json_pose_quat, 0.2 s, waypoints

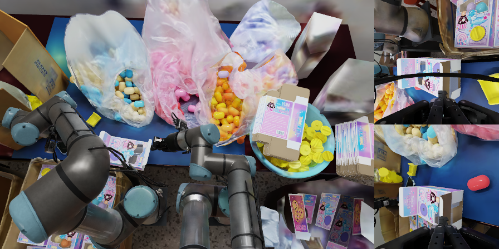R 226 143 140, 4 74 -67, -11 -67 -74, 0. L 254 405 144, -5 -71 -71, 12 70 -71, 0. Camera -103 0 1209, 38 0 -93, 0 -100 0
{"right": {"position": [0.226, 0.143, 0.140], "rotation": [0.403, -0.913, 0.058, 0.005], "gripper": 0.000}, "left": {"position": [0.254, 0.405, 0.144], "rotation": [0.001, 0.063, 0.921, -0.384], "gripper": 0.000}}

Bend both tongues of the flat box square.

{"right": {"position": [0.221, 0.147, 0.145], "rotation": [0.336, -0.939, 0.071, -0.003]}, "left": {"position": [0.254, 0.401, 0.147], "rotation": [-0.008, 0.071, 0.945, -0.320]}}
